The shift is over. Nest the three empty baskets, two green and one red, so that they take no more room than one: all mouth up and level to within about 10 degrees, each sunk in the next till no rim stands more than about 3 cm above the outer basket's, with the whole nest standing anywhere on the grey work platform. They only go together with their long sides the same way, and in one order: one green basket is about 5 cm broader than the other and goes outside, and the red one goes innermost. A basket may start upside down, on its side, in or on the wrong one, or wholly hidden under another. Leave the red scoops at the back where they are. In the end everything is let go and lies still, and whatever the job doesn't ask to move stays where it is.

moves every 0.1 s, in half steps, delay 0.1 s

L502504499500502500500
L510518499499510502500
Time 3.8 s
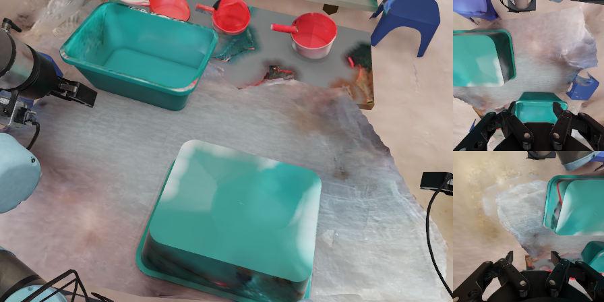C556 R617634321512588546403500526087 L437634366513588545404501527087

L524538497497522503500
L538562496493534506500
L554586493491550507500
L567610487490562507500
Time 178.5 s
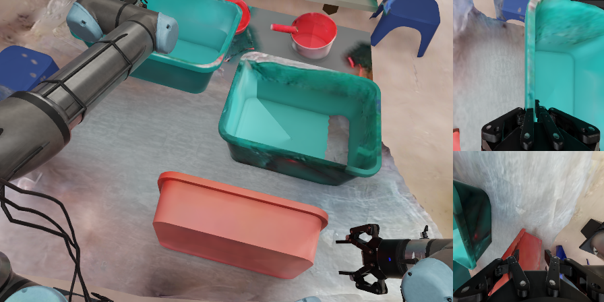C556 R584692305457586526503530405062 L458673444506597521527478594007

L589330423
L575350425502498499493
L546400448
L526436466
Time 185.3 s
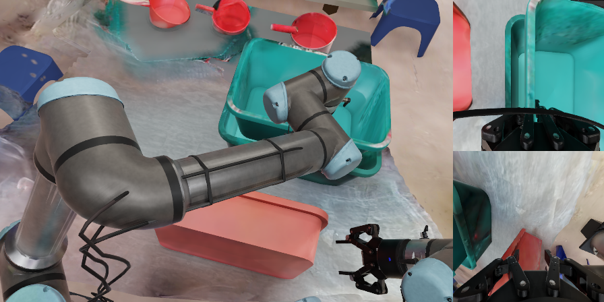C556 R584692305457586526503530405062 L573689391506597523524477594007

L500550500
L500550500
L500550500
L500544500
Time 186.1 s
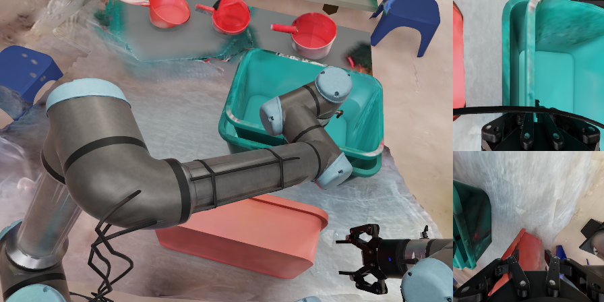C556 R584692305457586526503530405062 L573700391506597523524477594007

L500514500502500499537
L500510500502500499537
L500506500500500500537
L499506498500500500530
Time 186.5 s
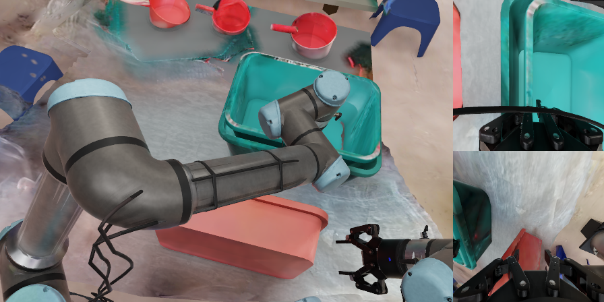C556 R584692305457586526503530405062 L573701391506597524524476594029

L499504496498500501514
L497504497
L499504498
hold
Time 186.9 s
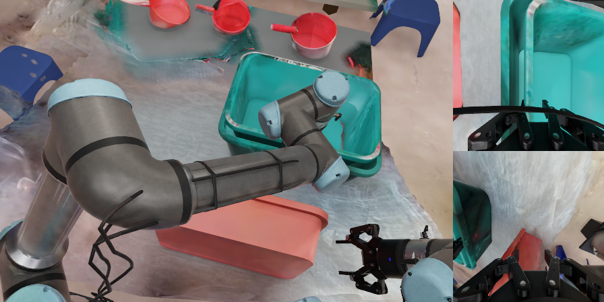C556 R584692305457586526503530405062 L573702391506597523524476594044

hold
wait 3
L499486498
L499476496
L498464492
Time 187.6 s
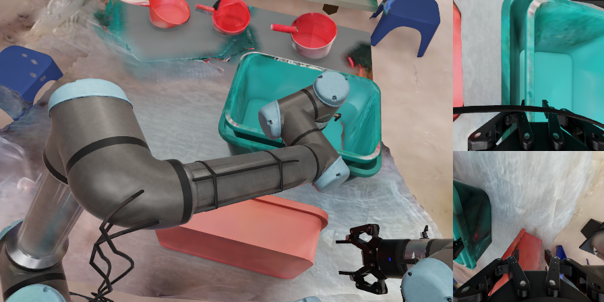C556 R584692305457586526503530405062 L573702391506597522524477594044

L497454490
L499448488
L499446488
L499446488
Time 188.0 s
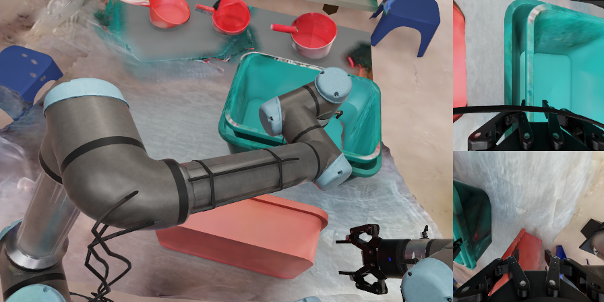C556 R584692305457586526503530405062 L572698390505597522524477594044

L499446488
L499446488501500498518
L499446488501500498518
L499458490501500498518
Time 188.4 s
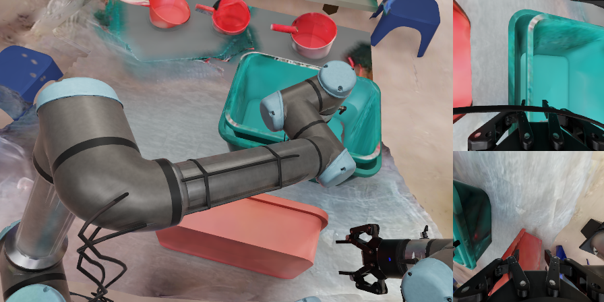C556 R584692305457586526503530405062 L572693389505597522524477594044

L500468492502500499518
L501478496502500499509
L501486498
L501490498
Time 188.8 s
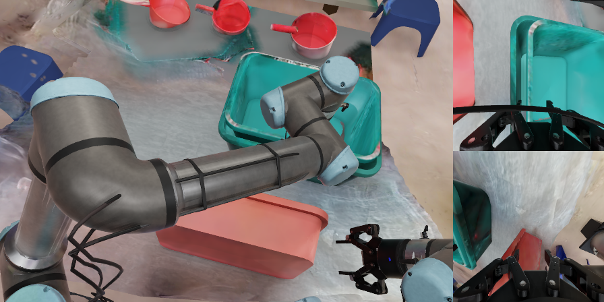C556 R584692305457586526503530405062 L572689388506597523524477594062

L501492498
L501492498
L502494499
hold
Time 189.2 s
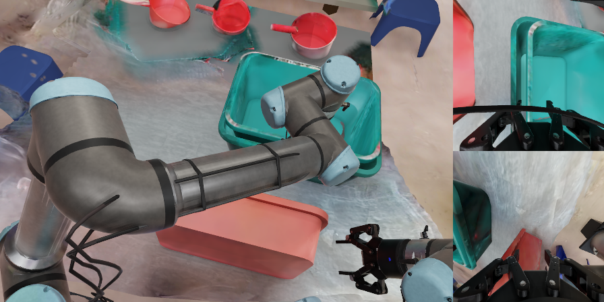C556 R584692305457586526503530405062 L572688388506597523524476594062

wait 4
L479502498494494502500
L426502489481476507500
L354496475464450514500
L285488452448424523500
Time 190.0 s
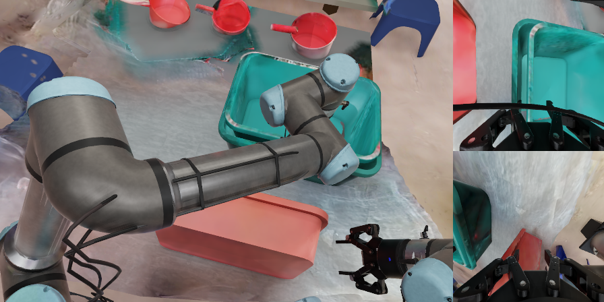C556 R584692305457586526503530405062 L568688387504598520520480596062

L242474431440406529500
L290476439451422524500
L300468430453424526500
L344472440464438520500
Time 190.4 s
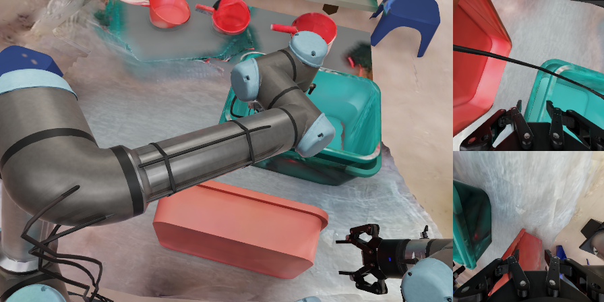C556 R584692305457586526503530405062 L543686381492600499490500600062

L389478454473456516500
L431486469484472511500
L462492482491484507500
L481498491495492504500
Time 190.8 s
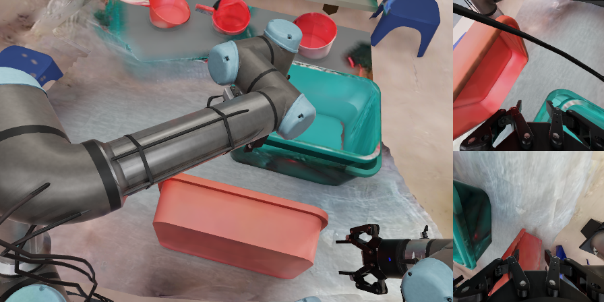C556 R584692305457586526503530405062 L529683376486598485470511595062

L490500494
L495502497
hold
hold
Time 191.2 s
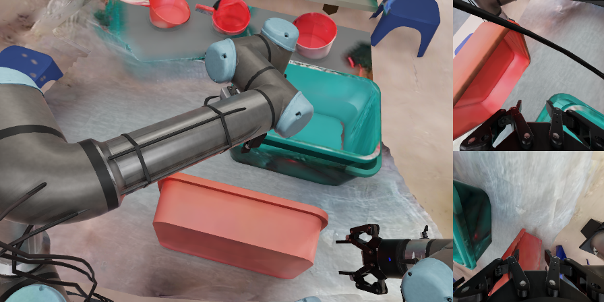C556 R584692305457586526503530405062 L527682375486597483467512594062

L484512496495494505500
L444540487482474517500
L387574467462446536500
L330602442441414556500
L290608418424388575500
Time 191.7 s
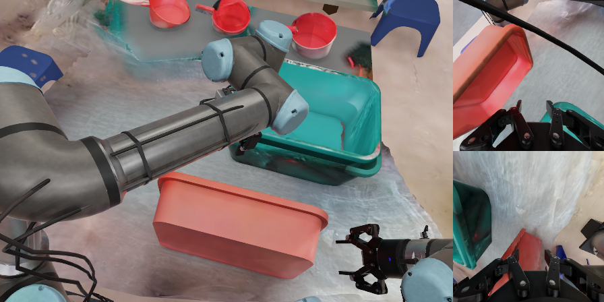C556 R584692305457586526503530405062 L521686373482595474457516589062

L328584428437406565500
L329566415432398575500
L345546413431398580500
L360530415431402580500
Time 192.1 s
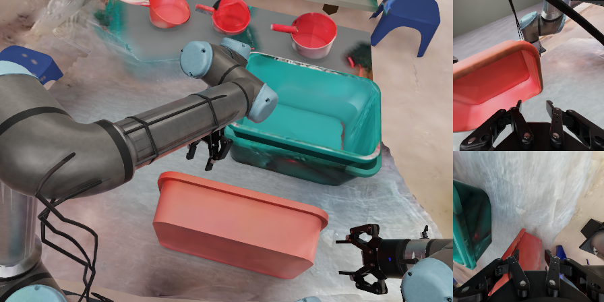C556 R584692305457586526503530405062 L498698364475576440420519557062

L391518429440418569500
L428508452458444549500
L459504472473466530500
L479502485486484516500
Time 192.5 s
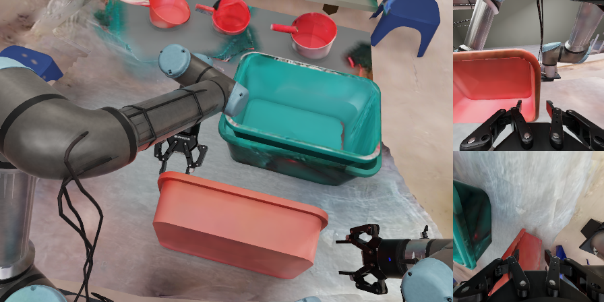C556 R584692305457586526503530405062 L484700355483552416403503522062

L492502494494492508500
L497504497
hold
hold
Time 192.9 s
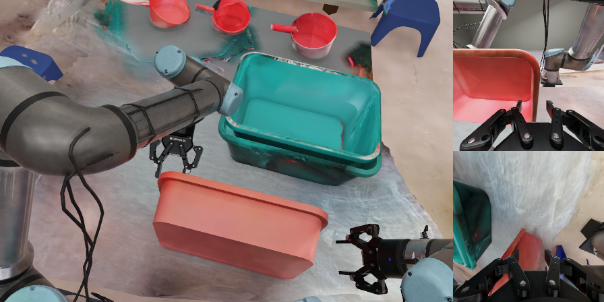C556 R584692305457586526503530405062 L482700354485547413401499517062

hold
hold
hold
hold
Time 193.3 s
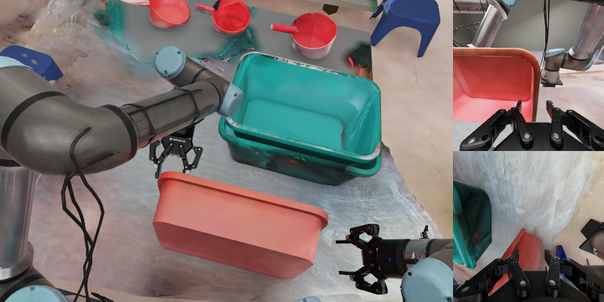C556 R584692305457586526503530405062 L482701354485547413401499516062

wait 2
L497504490
L497510480
L494516471
L492518465
L494518462
L494518462
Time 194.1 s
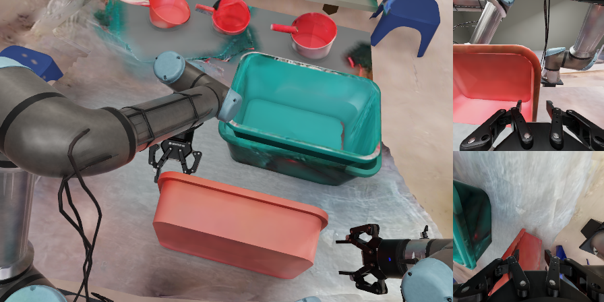C556 R584692305457586526503530405062 L481703351485547413401499517062

L495514468
L496514470
L494512473
L495512474
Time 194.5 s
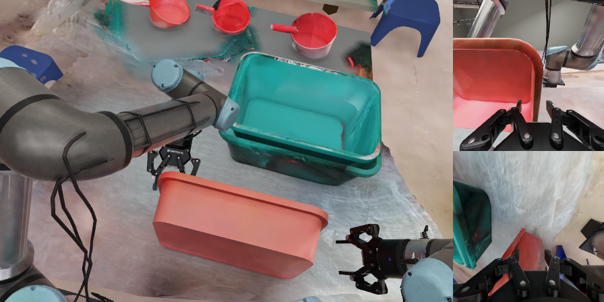C556 R584692305457586526503530405062 L480705347485547413401499517062

L497508480
L497508480
L497506482
L497506482
